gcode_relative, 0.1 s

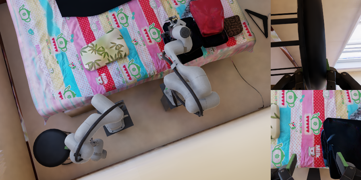R 348 -345 380, 47 -1 -88, -1 -100 0, 91. L -98 750 -122, 55 84 2, 0 -2 100, 43. Camera -356 254 2200, 21 -10 -97, -39 -92 1

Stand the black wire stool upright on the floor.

T2 G91 G1 X0.0 Y0.0 Z0.0 A0.0 B0.0 C0.0 S3.7
